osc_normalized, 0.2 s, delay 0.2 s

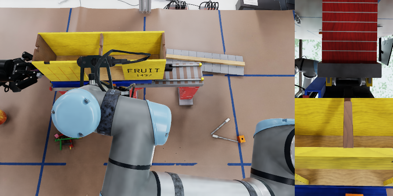R 423 96 247, 50 1 -87, 2 -100 0, 32. L 503 316 233, 2 -100 0, 100 2 0, 21. Camera 188 -17 806, 35 -1 -94, -1 -100 1

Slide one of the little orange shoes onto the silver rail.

[-0.005, 0.050, 0.003, 0.000, 0.000, 0.000, 0.29, 0.000, 0.000, 0.000, 0.000, 0.000, 0.000, 1.00]
